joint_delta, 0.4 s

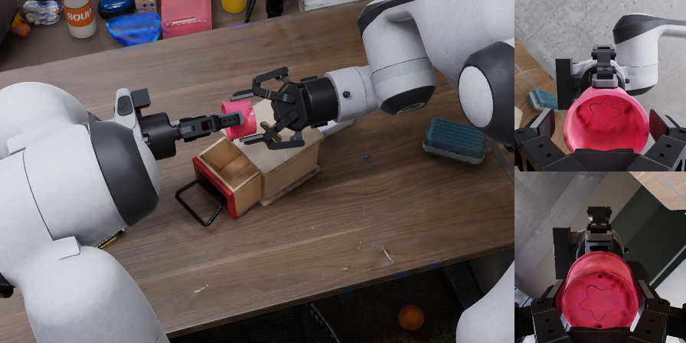R joints -3 17 4 -129 90 92 -51, 505 13 280, 0 100 0, -77 0 -64, 59. L joints 29 19 -26 -128 -82 95 50, 508 28 280, 0 -100 0, -64 0 77, 85. Camera -278 229 1212, 58 -18 -80, -29 -96 0

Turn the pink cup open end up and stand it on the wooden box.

R500500500500500500500460 L500500499500500500501460
